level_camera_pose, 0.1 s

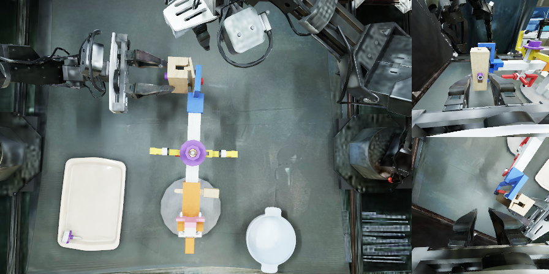R 40 483 212, 13 96 -25, -88 0 -48, 27. L -47 531 156, 100 3 -3, -3 -2 -100, 37. Camera 699, 5 100 7, 100 -5 0
R510621303513596475412500452027 L488633289600503497497498400037

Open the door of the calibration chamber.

R510620303513596476412500452028 L488633289600503497497498400000
